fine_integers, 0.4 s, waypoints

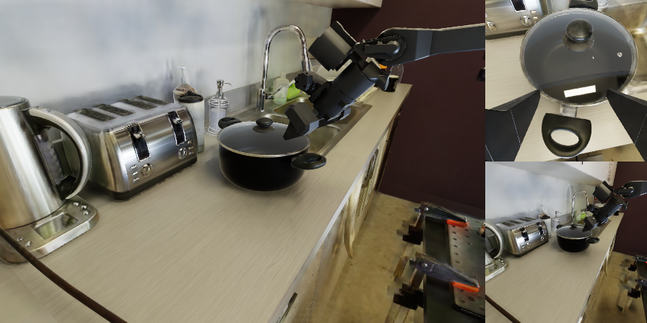R 500 54 159, 63 -9 -77, -17 -99 -2, 86. Camera 281 609 376, 50 -74 -45, -83 -56 1
50033,5407,15909,29146,-2588,10454,8597

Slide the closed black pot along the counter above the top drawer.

44270,8136,15387,29253,-5007,7402,8585
